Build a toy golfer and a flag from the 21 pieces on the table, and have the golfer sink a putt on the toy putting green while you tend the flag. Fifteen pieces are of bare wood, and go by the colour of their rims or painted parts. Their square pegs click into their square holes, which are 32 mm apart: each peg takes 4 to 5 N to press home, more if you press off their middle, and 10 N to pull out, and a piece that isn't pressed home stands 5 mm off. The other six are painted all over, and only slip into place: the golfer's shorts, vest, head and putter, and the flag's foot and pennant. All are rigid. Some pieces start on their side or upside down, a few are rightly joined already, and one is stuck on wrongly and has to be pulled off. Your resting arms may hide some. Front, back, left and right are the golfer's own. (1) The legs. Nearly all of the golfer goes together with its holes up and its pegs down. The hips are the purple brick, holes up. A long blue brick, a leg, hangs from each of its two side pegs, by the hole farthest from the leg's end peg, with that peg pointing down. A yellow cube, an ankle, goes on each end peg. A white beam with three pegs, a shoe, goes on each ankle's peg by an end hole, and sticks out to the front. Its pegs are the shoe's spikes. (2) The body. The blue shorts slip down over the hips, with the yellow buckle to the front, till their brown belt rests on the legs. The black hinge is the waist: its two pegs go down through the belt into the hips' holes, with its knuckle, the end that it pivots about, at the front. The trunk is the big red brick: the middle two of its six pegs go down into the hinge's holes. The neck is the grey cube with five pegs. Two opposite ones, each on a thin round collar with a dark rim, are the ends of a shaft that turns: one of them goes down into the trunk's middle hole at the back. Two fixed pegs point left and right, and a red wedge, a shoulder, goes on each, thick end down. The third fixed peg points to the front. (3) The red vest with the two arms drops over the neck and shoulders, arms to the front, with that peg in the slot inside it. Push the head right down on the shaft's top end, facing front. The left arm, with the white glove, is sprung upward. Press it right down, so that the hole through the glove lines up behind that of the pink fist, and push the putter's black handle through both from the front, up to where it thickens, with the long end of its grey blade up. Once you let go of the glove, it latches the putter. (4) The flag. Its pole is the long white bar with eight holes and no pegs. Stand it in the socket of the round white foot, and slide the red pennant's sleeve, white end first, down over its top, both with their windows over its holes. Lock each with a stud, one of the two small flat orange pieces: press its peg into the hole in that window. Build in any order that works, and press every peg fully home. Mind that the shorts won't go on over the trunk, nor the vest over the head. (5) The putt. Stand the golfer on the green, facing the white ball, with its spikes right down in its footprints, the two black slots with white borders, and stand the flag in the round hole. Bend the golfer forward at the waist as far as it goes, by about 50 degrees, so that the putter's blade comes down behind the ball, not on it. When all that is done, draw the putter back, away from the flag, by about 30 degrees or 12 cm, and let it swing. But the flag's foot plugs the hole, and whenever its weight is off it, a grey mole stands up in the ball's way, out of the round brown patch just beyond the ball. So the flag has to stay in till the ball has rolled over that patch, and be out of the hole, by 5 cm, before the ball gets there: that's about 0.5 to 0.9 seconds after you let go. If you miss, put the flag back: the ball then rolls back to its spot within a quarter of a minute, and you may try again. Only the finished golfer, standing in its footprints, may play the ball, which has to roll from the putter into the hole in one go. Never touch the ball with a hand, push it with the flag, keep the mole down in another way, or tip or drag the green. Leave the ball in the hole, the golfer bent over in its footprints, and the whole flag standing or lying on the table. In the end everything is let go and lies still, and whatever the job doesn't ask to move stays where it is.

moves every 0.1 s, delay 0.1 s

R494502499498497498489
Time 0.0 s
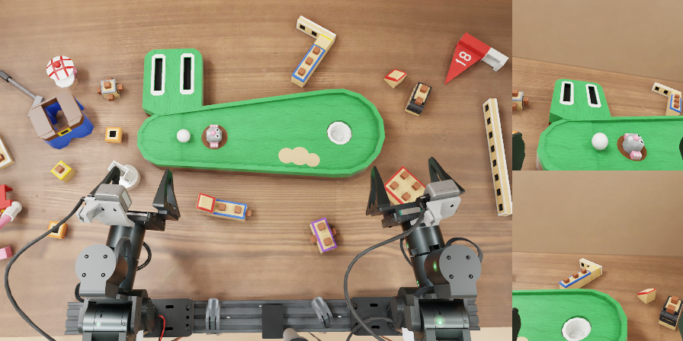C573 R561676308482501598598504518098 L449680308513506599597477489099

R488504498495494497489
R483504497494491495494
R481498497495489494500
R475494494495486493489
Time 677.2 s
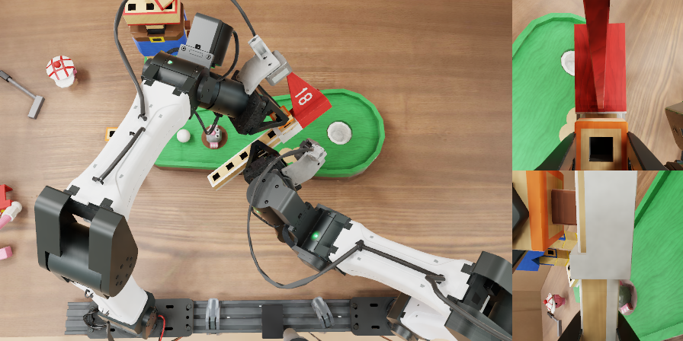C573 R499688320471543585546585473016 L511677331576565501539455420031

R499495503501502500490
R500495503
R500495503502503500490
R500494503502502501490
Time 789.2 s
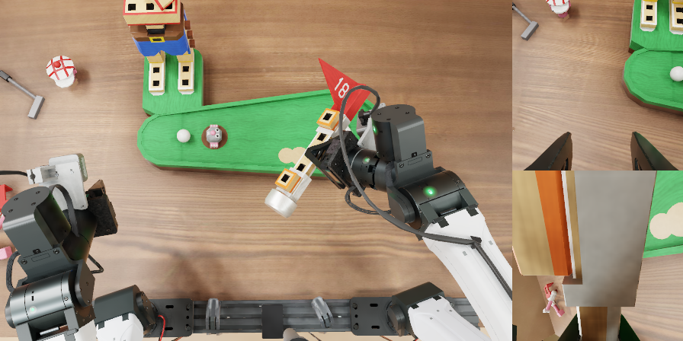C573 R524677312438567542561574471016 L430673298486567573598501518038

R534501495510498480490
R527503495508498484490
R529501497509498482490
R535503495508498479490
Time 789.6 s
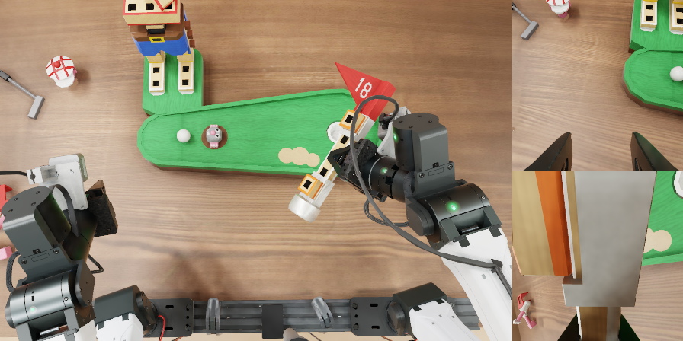C573 R532676310448571547571567477016 L430673298486567573598501518038

R528505495506499483490
R530505495507498482490
R535510492506498479490
R530512492503498482490
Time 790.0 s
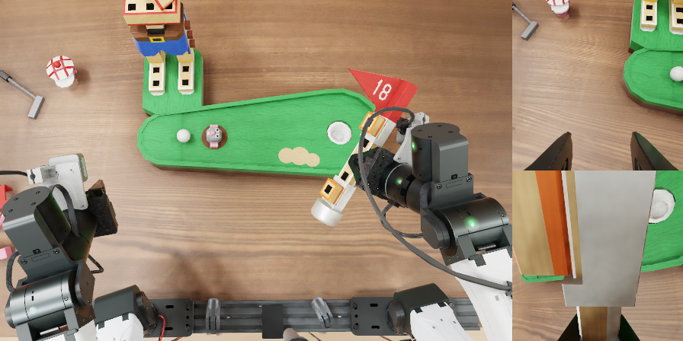C573 R542674308459574554580557483016 L430673298486567573598501518038

R532513492504498480490
R537517489503498478490
R529518490501499482490
R532517490502499480490
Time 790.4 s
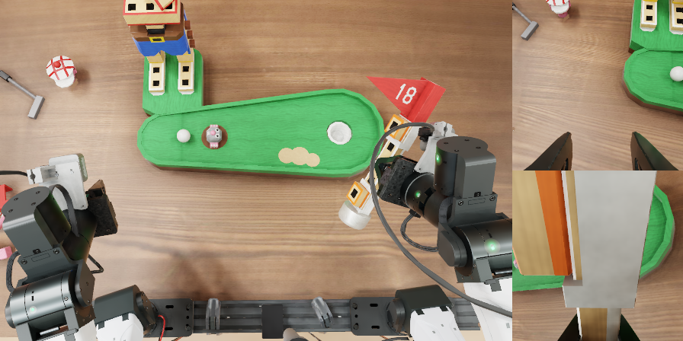C573 R554671306475573564590542487016 L430673298486567573598501518038

R536516490502499478490
R530518491499499482490
R528517492500498481490
R527518492499498482490
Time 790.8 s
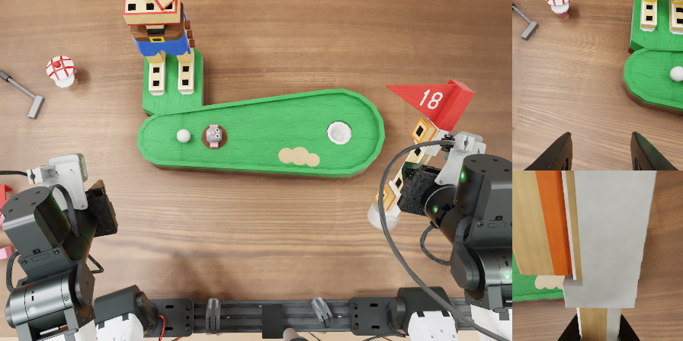C573 R562669304486569571595530489016 L430673298486567573598501518038

R528519491498498482490
R519519494497498487490
R515520494496497488490
R513521495495498490490
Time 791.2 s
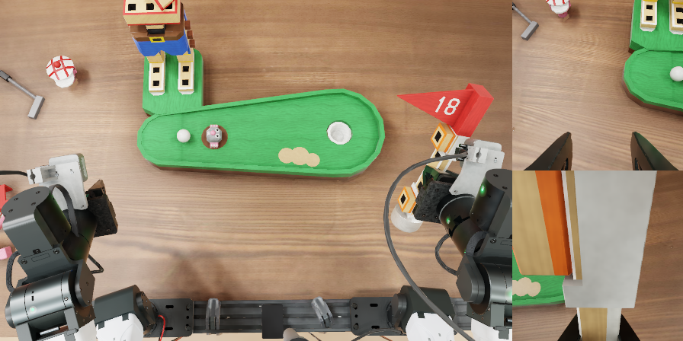C573 R570668302497565576598516490016 L430673298486567573598501518038

R514520495495498490490
R512520496495498492490
R510520497495498493490
R508520497495498494490
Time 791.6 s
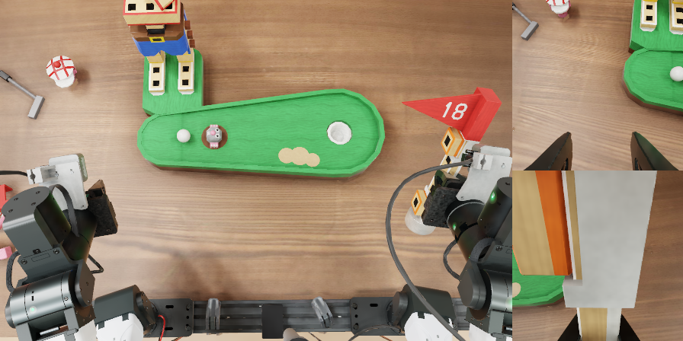C573 R575668301503564577599509489016 L430673298486567573598501518038

R507519498496498494490
R508518498496498495490
R505519499495498496490
R501520500494497498490
